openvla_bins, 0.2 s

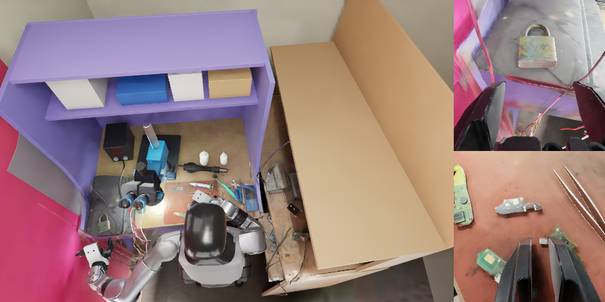R -126 243 1234, -59 11 80, 45 -77 44, 13. L -505 367 1101, -24 -54 81, 96 -23 13, 57. Camera 1204, 0 -50 -87

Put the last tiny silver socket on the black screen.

128 129 128 128 127 127 33 128 128 128 128 128 128 181
